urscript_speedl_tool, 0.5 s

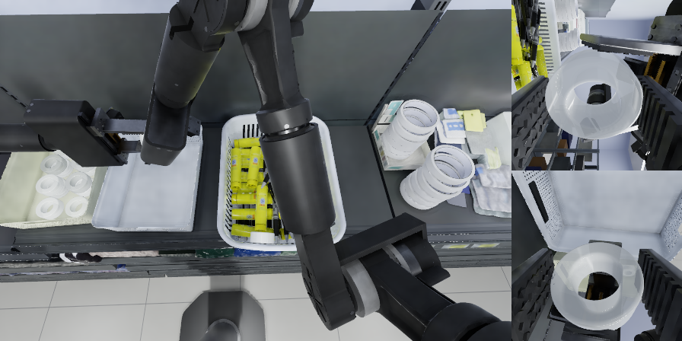R -164 343 237, -47 87 15, -2 15 -99, 49. L -183 347 236, 100 1 2, 1 -100 1, 48. Camera 554, 1 89 45, 100 -2 0

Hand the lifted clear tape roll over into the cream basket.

speedl(in_tool([0.052, 0.025, -0.024, -0.08, 0.05, -0.15]), a=5) # right
rq_move(63) # right
speedl(in_tool([-0.011, -0.003, -0.070, 0.12, -0.02, -0.02]), a=5) # left
rq_move(139) # left
